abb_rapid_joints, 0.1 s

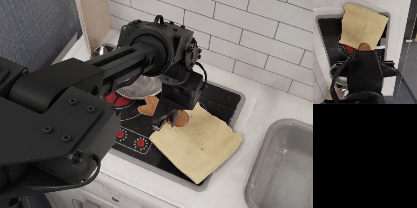R joints 1 10 24 1 53 90, 305 8 69, 2 1 -100, -100 0 -2, 18. Camera -4 -128 598, 49 26 -83, 46 -89 0
MoveAbsJ [1.1,10.4,24.5,1.4,53.2,90.0], vmax, fine, tool0;
g_MoveTo 18.4;

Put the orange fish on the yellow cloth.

MoveAbsJ [-6.3,15.1,22.3,1.3,51.9,84.5], vmax, fine, tool0;
g_MoveTo 0.0;
